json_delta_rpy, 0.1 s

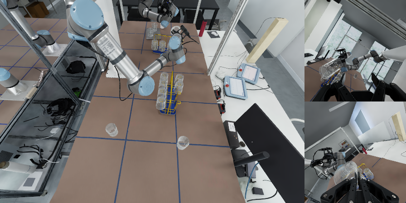R 583 0 420, 22 94 -28, 73 -35 -59, 5. L 456 174 520, -7 -100 3, -86 7 50, 88. Camera 403 -1122 1004, -2 57 -82, 100 5 1

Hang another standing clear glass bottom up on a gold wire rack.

{"right": {"position": {"x": -19.1, "y": 11.3, "z": 15.3}, "rotation": {"roll": 2.7, "pitch": -1.8, "yaw": 2.4}, "grip": 0.00}}
